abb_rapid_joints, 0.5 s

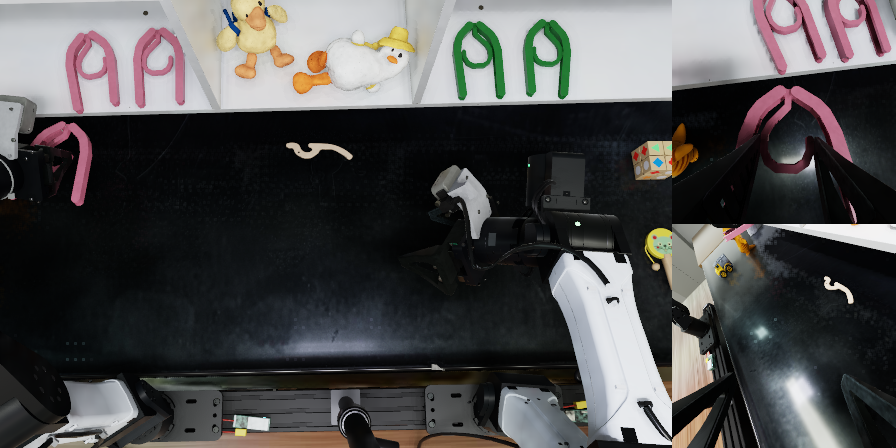R joints -4 71 45 -52 -50 -45, 230 -139 154, 19 75 -63, 75 -53 -40, 92. L joints 33 93 68 -40 29 35, 360 379 139, 56 -22 -80, -20 -97 13, 46. Camera 67 -9 891, 24 -2 -97, -2 -100 1
T_ROB_R: MoveAbsJ [-4.1,71.2,45.1,-52.1,-49.8,-44.6], vmax, fine, tool0;
T_ROB_R: g_MoveTo 91.6;
T_ROB_L: MoveAbsJ [32.6,93.4,68.2,-40.4,29.0,35.1], vmax, fine, tool0;
T_ROB_L: g_MoveTo 46.1;

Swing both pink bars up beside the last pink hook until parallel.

T_ROB_R: MoveAbsJ [-14.8,65.4,44.2,-58.5,-40.8,-46.8], vmax, fine, tool0;
T_ROB_R: g_MoveTo 92.0;
T_ROB_L: MoveAbsJ [32.7,102.6,75.1,-24.3,21.9,21.8], vmax, fine, tool0;
T_ROB_L: g_MoveTo 0.0;
